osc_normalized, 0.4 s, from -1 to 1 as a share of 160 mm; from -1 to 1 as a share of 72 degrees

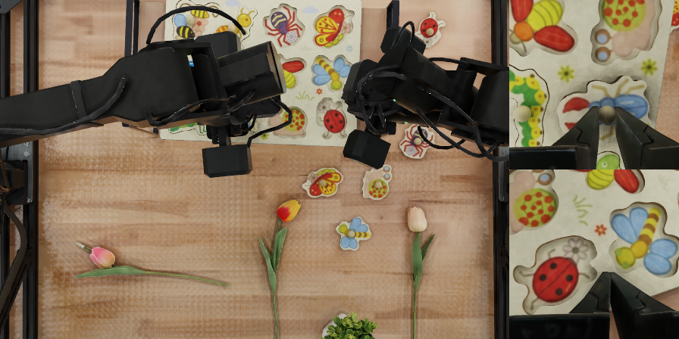R 119 -128 164, 19 52 -83, 94 -34 1, 0. L 97 39 178, 2 -25 -97, -100 -9 1, 11. Camera 3 5 871, 1 1 -100, 0 -100 -1

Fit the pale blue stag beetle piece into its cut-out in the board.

[0.000, 0.000, 0.000, 0.000, 0.000, 0.000, 1.00, 0.000, 0.004, -0.015, -0.001, 0.003, -0.006, 1.00]
